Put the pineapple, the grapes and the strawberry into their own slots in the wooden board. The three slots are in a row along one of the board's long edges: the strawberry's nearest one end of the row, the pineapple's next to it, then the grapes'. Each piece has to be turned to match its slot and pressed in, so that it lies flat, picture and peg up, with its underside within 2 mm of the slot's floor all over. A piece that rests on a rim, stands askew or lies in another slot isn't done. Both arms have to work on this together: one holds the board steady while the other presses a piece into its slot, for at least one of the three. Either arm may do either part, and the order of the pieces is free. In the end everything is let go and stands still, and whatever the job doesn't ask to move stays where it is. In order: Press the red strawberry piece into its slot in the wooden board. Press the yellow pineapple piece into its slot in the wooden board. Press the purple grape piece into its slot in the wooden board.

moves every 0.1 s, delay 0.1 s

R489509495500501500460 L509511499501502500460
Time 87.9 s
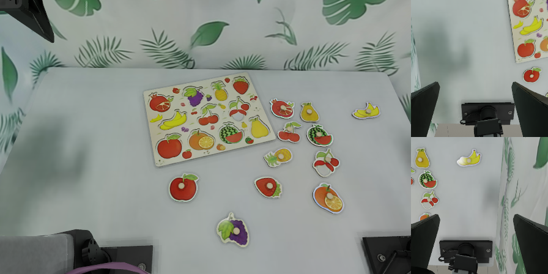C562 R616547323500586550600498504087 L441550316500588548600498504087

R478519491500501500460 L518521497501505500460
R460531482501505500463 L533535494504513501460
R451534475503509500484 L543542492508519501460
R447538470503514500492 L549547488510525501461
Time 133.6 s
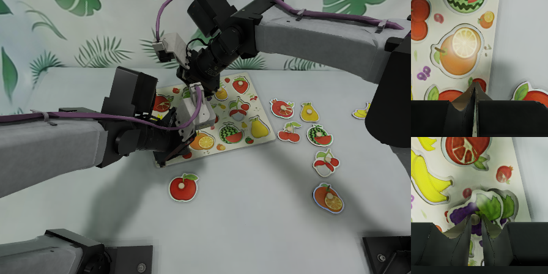C562 R493619342439579501504502600011 L494621306569568526537498407000

R497492510503501502490 L495506499498498503500
R497492509502501502490 L495506499498498503500
R497493509502501502490 L495506498498498503500
R497492509502501502490 L495506498498498503500
R497493509502501502490 L495506498498498503500
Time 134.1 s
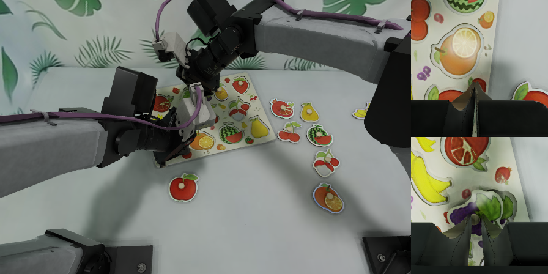C562 R493619342439579502505501600011 L494621306569568526537498407000

R499494507 L495506498498498503500
R500497505 L495506498498498503500
R500499503 L495506498498498503500
L495506499498498503500
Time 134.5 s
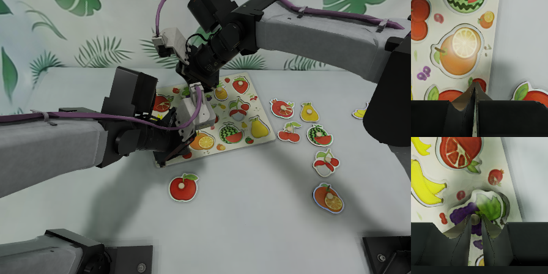C562 R492617344437578503505500600011 L494621306569568526537498407000

L495506498498498503500
L495506499498498503500
L495506498498498503500
R501502501 L495506499498498503500
R503503504 L495506499498498503500
R503504505 L495506499498498503500
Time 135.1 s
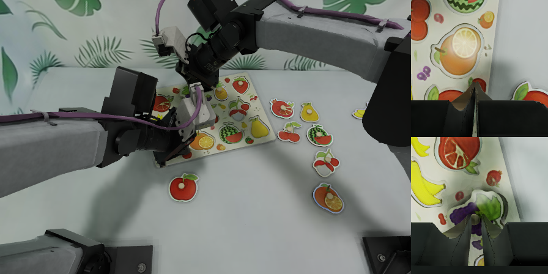C562 R492617345437578503505500600011 L494621306569568526537498407000

R504505505 L495506499498498503500
R503505504 L495506498498498503500
R501503502 L495506498498498503500
R500503500 L495506498498498503500
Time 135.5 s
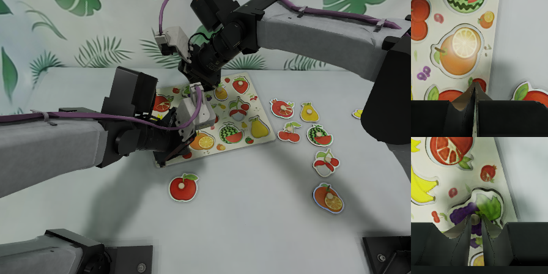C562 R493618346438578504507500600011 L494621306569568526537498407000

L495506498498498503500
L495506498498498503500
L495506498498498503500
L495506498498498503500
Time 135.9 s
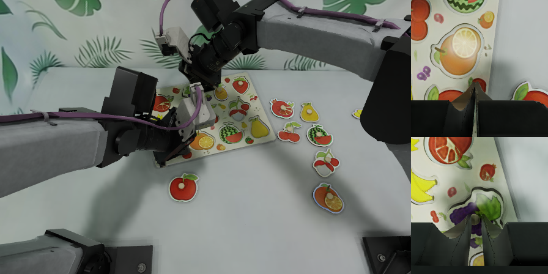C562 R493619346438578504507500600011 L494621306569568526537498407000

L495506499498498503500
R500501498 L495506498498498503500
R501502498 L495506498498498503500
R501502498 L495506499498498503500
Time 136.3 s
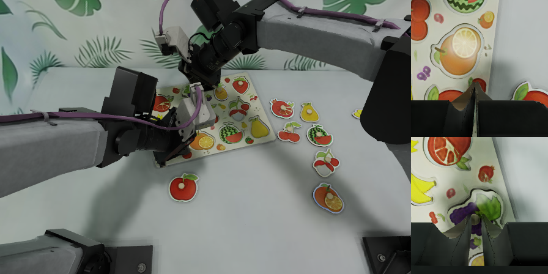C562 R493619347437578504506499600011 L494621306569568526537498407000

R501502498 L495506498498498503500
R501502497 L495506499498498503500
R501501498 L495506499498498503500
L495506499498498503500
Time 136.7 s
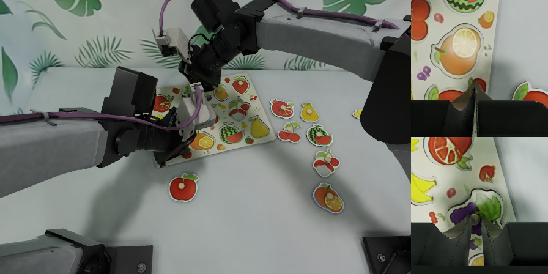C562 R493619346437578504506500600011 L494621306569568526537498407000

L495506499498498503500
L495506498498498503500
L495506498498498503500
L495506498498498503500
L495506498498498503500
L495506498498498503500
L495506499498498503500
L495506498498498503500
L495506498498498503500
R500501500 L495506498498498503500
R500504500500499500490 L495506498498498503500
R500506499499499499490 L495506498498498503500
R500509499 L495506498498498503500
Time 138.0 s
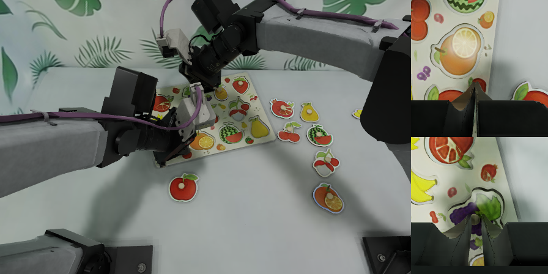C562 R493620346437578503505500600011 L494621306569568526537498407000

R500509499 L495506498498498503500
R500509500 L495506498498498503500
R499509500 L495506499498498503500
R499509500 L495506498498498503500
R499508500 L495506498498498503500
R500509500 L495506498498498503500
R499509500 L495506499498498503500
R499508500 L495506499498498503500
R500507500 L495506498498498503500
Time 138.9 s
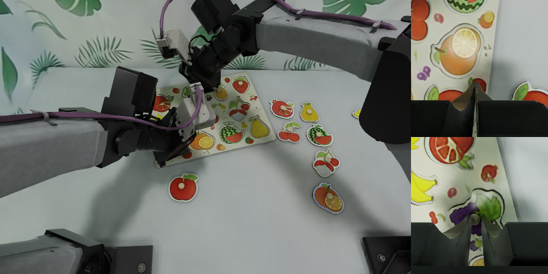C562 R493620346437578503505500600011 L494621306569568526537498407000

R501506500 L495506498498498503500
R502505499 L495506498498498503500
R502505499 L495506499498498503500
R502505499 L495506498498498503500
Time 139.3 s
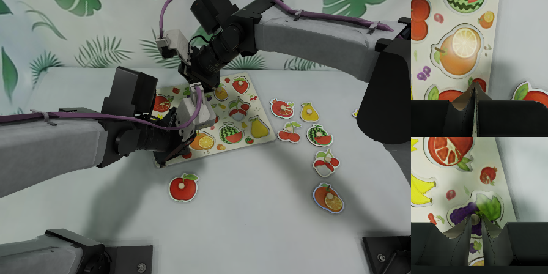C562 R493620347437577503504500600011 L494621306569568526537498407000

R501503500500500499533 L498501500500499501500
R499500500500500500533 L500496502502500499500
R499499501501500500525 L501488504505500498500
R500500502 L502480507508500497500
R500495503502501500500 L503470509512500496500
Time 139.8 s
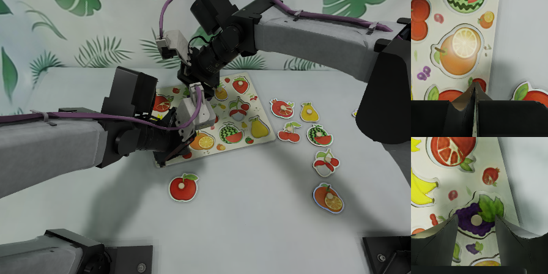C562 R492620346436577501504501600043 L494620306569567526537498407000

R499490503503501501500 L503464510514500495500
R499480504504501502500 L499466503508499497500
R498471505505501504500 L494470494501499500500
R497463506507501505500 L484467481496499502500
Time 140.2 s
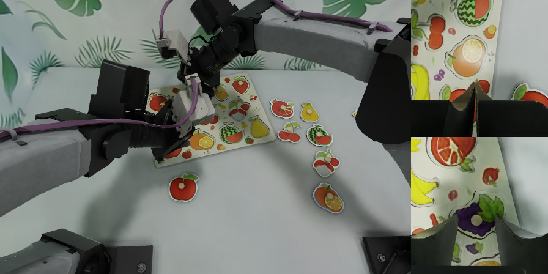C562 R492620346436577501504501600043 L494613305570564530537503407000

R497455506508501506500 L477456476496498503500
R497450507508501506500 L476453477500498501500
R496446507509501507500 L478457482504499500500
R500440503508501506500 L484466488506500499500
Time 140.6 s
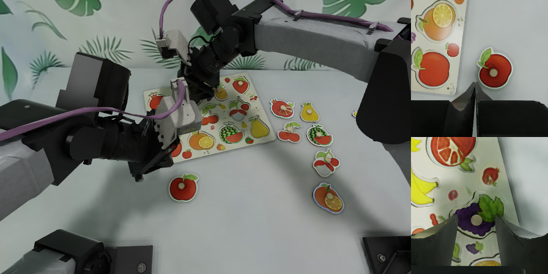C562 R493620346436577501504501600044 L486605291565573521539492408000

R504434500507501505500 L489472494507501498500
R517431488505501503500 L496478502508502497500
R527432480504501502500 L499482506507502497500
R533437476503501502500 L501484507506501497500
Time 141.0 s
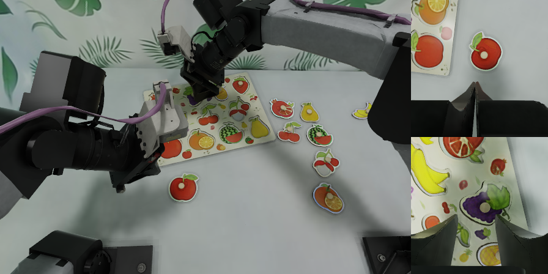C562 R495616344438579500504503600044 L482601287565573522540492409000

R532444478504501502500 L501485507506500497500
R525453483505501503500 L501485507505500497500
R519460488506500504500 L501485507505500497500
R510464495506500505500 L502488505504500498500
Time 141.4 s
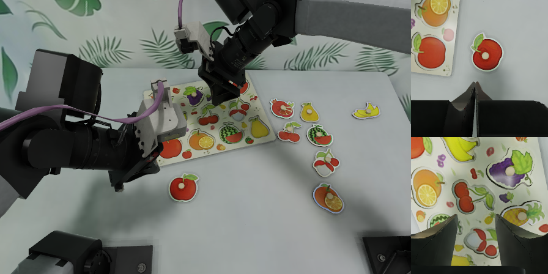C562 R507607334442581497505507600044 L482599288566572523539494408000

R504465501507500505500 L501494503
R501465503507500506500 L500497501
R500465503507500506500
R500465503507500506500
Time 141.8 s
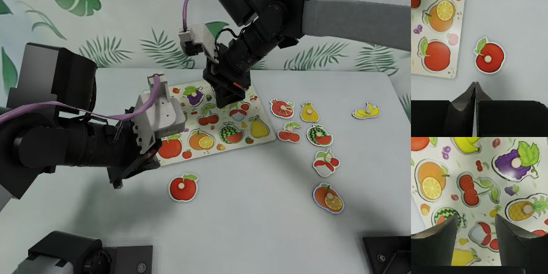C562 R508607333442582497505507600044 L482597288567570525539496408000

R500465502507500506500
R499467503507500506500
R499473503506500505500
R500485501503500502500
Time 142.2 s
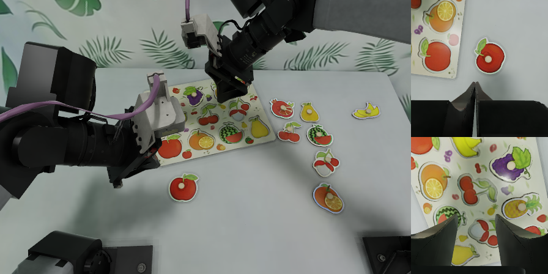C562 R508601333439579500504503600044 L482597289567570525539496408000

R501496500
hold
hold
R500502500
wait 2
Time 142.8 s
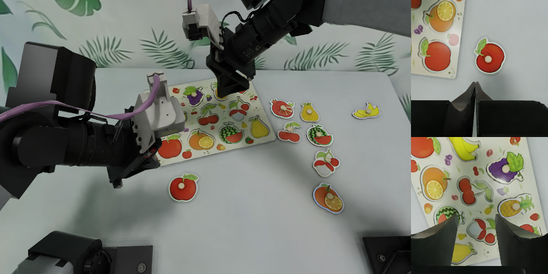C562 R508598334438578502504501600044 L482597289567570525539496408000

hold
hold
R506499501500500500511 L495498500500500500530
R512496501500500500511 L490496500500500500530
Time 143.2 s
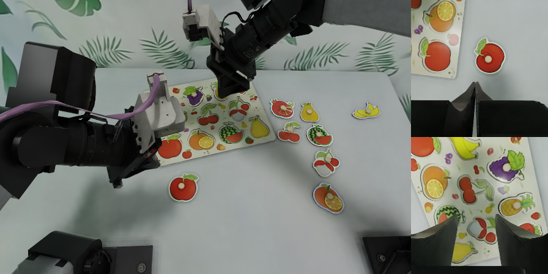C562 R509598333438579502505501600046 L482597288567570525539496408005

R521493501500500500517 L486493501501501500540
R526490499500500501512 L486491502503503499531
R520486498501499502506 L490493502504504499521
R516485497501499503509 L493495502503505499521
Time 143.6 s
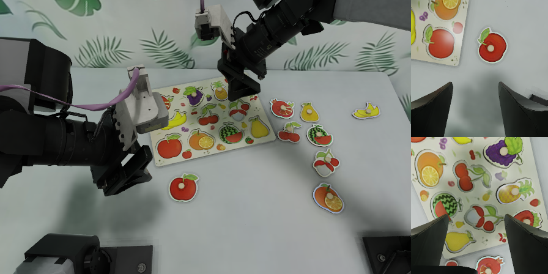C562 R515598335440580503506501600066 L476594288565571527542495409057

R512488495500498503509 L494496501502504499516
R512491494499498502505 L494496502502504499509
R510492494499498502500 L495497501502504499500
R508492494499498503500 L497497501502503499500
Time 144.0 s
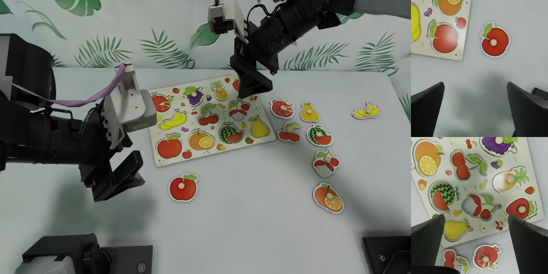C562 R519596336440580504507500600074 L473593288565571526541496409075

R507491494499498503500 L497498501502503499500
R507491494499498503500 L497497501501503499500
R507491494499498503500 L497498501
R505492494499498503500 L498498501
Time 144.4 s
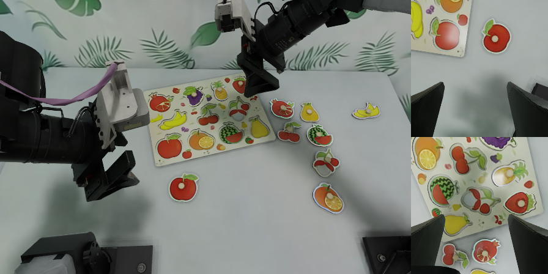C562 R523595336440580504507500600074 L471592288565571526540497408075

R503493494499498503500
R501495493499498503500
R500495493499498502500 L502501501
R499495494499498502500 L502501500
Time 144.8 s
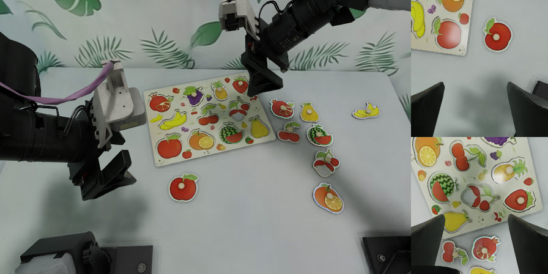C562 R524595336440580504506500600074 L470591288566571526539498408075

R499494494499499503500 L502501500
R499494495
R499495497
R498498500
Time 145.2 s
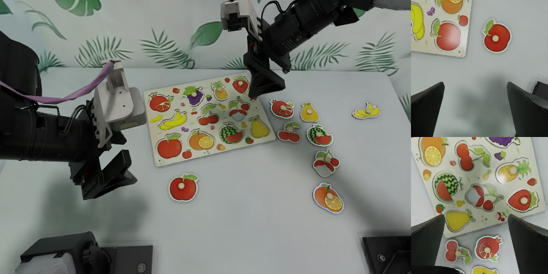C562 R524593334439579502505501600074 L471591288567570525538497408075

hold
R500502501
R500502501
R500502500
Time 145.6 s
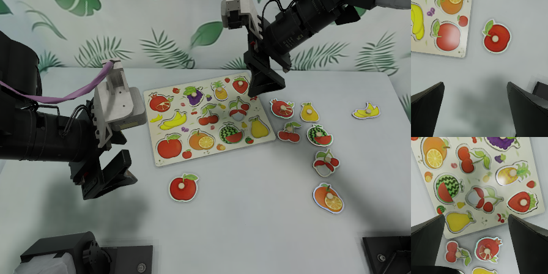C562 R524593334438578502505501600074 L471591288567570525538497408075

hold
hold
hold
hold
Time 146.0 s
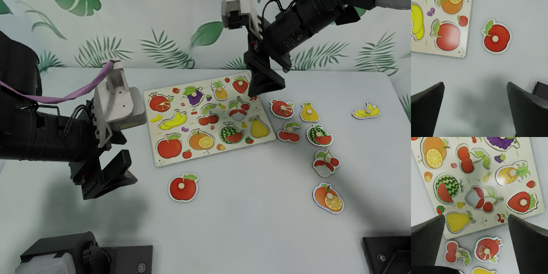C562 R524593334437578502505501600074 L471591288567570525538497408075

hold
hold
hold
hold
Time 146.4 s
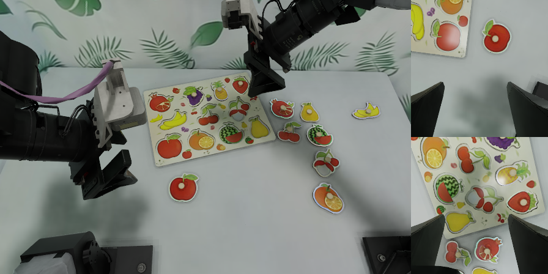C562 R524593334437578502505501600074 L471591288567570525538497408075

hold
hold
hold
hold
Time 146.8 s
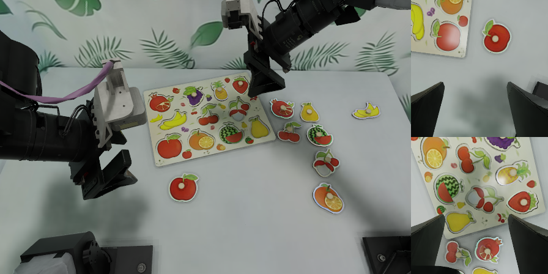C562 R524593334438578502505501600074 L471591288567570525538497408075

done
